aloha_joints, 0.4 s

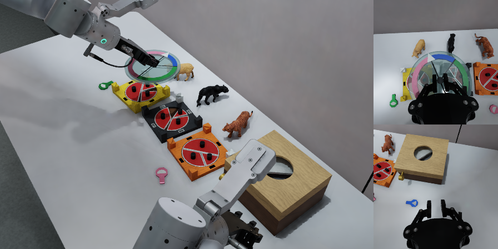R joints 68 83 -81 -118 98 31 -23, 474 -304 152, 68 18 -71, 25 -97 0, 21. L joints -94 42 106 -98 -129 11 58, 581 162 168, 70 2 -71, 2 -100 0, 14. Camera 203 -529 717, 41 58 -70, 82 -57 0
[-1.634, 0.738, 1.844, -1.718, -2.246, 0.196, 1.007, 0.20, 1.191, 1.450, -1.419, -2.051, 1.713, 0.538, -0.406, 0.29]

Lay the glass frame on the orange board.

[-1.622, 0.741, 1.821, -1.683, -2.088, 0.391, 0.725, 0.00, 1.191, 1.450, -1.419, -2.051, 1.713, 0.538, -0.406, 0.31]
